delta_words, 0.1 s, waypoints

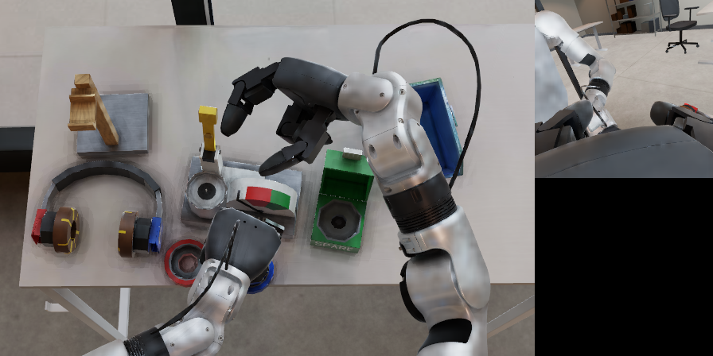R -21 753 307, -74 20 -64, -60 21 77, 55, tips -28 53 130, -29 118 127, -56 47 56. L -23 992 237, -1 100 1, 60 0 80, 43, tips 13 52 126, 11 102 132, 44 34 51. Camera 1029, 0 94 34, 100 0 0

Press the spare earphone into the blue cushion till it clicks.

R up 1 tipaway 1 open 5t500501500i500499500 L right 2 down 9 near 12 tipnear 3 cw 1 close 19t500500500i500500500
